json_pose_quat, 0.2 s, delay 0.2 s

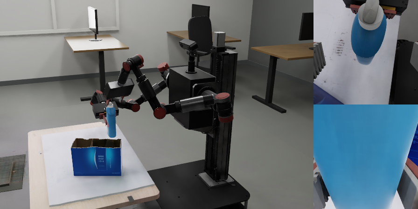R 538 -35 174, -1 95 -30, 100 1 0, 41. L 531 41 321, 10 -60 -80, -98 -18 1, 70. Base. Camera 955 1745 939, -35 -87 -34, -93 37 0
{"right": {"position": [0.538, -0.035, 0.174], "rotation": [0.422, -0.568, -0.570, -0.417], "gripper": 0.041}, "left": {"position": [0.531, 0.041, 0.321], "rotation": [0.208, 0.730, -0.604, 0.241], "gripper": 0.070}, "base": [0.000, 0.000, 0.000]}

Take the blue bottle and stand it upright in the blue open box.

{"right": {"position": [0.538, -0.035, 0.183], "rotation": [0.427, -0.561, -0.578, -0.411], "gripper": 0.000}, "left": {"position": [0.529, 0.038, 0.322], "rotation": [0.215, 0.719, -0.615, 0.241]}}
